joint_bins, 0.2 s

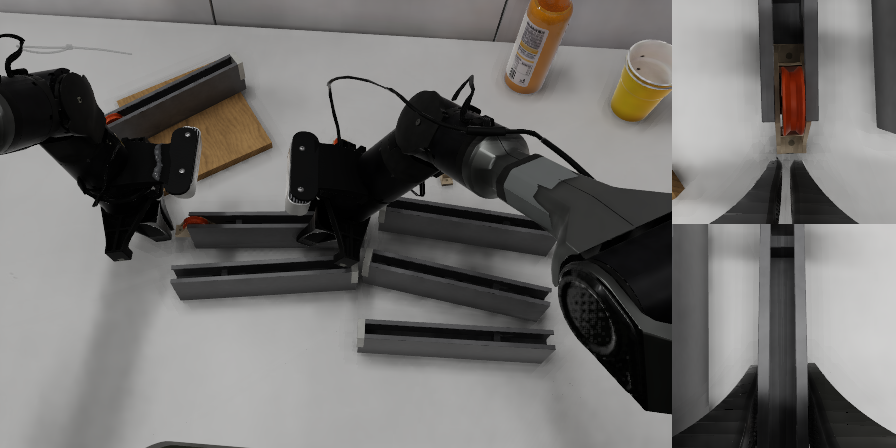R joints 30 133 -93 42 49 -91, 363 42 36, -7 57 -82, 99 10 -1, 21. L joints -7 113 -68 -18 48 90, 347 212 29, -3 -23 -97, -99 -9 5, 5. Camera 25 -23 687, 47 5 -88, 10 -100 0

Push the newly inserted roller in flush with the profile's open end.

128 128 128 128 127 128 0 126 128 127 128 128 126 9
